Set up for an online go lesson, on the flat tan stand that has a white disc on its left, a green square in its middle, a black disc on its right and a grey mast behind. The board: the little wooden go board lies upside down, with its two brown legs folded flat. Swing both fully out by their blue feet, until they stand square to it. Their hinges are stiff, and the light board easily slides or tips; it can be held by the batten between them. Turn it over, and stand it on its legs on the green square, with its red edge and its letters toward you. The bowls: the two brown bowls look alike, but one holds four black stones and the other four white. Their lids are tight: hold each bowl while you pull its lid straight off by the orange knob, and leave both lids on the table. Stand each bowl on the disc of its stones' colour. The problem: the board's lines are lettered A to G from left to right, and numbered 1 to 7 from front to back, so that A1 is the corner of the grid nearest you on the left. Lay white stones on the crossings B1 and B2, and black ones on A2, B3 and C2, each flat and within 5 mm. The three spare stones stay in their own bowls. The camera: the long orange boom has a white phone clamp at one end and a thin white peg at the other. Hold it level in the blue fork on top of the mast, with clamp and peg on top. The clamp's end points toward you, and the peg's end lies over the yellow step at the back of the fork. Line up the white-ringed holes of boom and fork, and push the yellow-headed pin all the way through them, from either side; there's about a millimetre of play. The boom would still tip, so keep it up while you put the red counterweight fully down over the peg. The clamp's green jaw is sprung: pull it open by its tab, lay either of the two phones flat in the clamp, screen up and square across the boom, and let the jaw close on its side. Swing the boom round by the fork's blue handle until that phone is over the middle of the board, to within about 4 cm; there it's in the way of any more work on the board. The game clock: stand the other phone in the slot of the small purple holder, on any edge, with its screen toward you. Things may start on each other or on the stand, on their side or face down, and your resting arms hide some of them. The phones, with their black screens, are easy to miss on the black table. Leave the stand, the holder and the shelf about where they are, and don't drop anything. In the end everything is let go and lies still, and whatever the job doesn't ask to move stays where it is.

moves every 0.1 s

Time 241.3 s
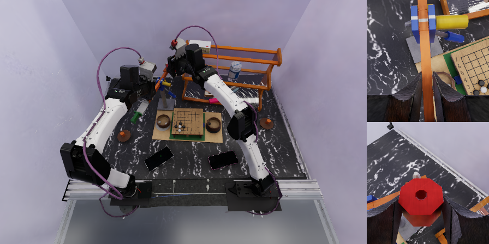C559 R477644423431524568571505570050 L458652389534555576591501458013

R507424486514499509490
R506424486514499509490
R506424487514499509490
R506424487514499510490
R506424487514499510490
R506425487514499509490
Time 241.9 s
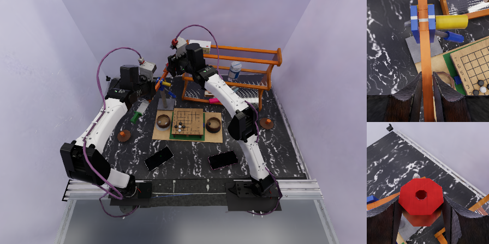C559 R477641423431522569571504570050 L458652389534555576591501458013

R503428487516499511490
R500439489517499511490
R497463492513499509490
R494493496506499504490
R492519501
